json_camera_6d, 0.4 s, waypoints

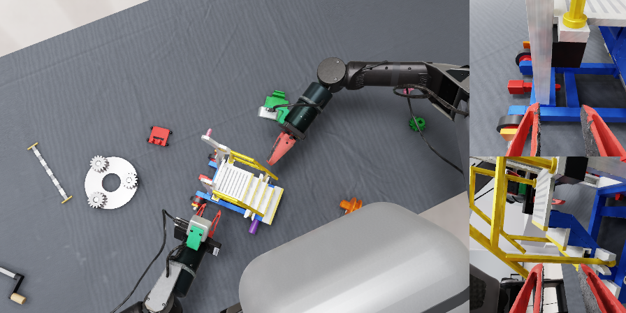R 90 3 811, -59 81 6, -5 -10 99, 28. L -57 133 828, 36 -71 60, 92 38 -11, 28. Camera 923, 0 -23 -97
{"right": {"position": [0.090, 0.003, 0.811], "rotation": [-0.807, -0.582, -0.099, -0.047, -0.103, 0.994], "gripper": 0.028}, "left": {"position": [-0.057, 0.133, 0.828], "rotation": [0.154, -0.593, -0.791, 0.919, 0.379, -0.106], "gripper": 0.028}}

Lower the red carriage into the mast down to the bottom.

{"right": {"position": [0.093, -0.017, 0.799], "rotation": [-0.771, -0.614, -0.168, -0.059, -0.194, 0.979], "gripper": 0.030}, "left": {"position": [-0.082, 0.119, 0.835], "rotation": [0.190, -0.627, -0.755, 0.924, 0.375, -0.079], "gripper": 0.029}}
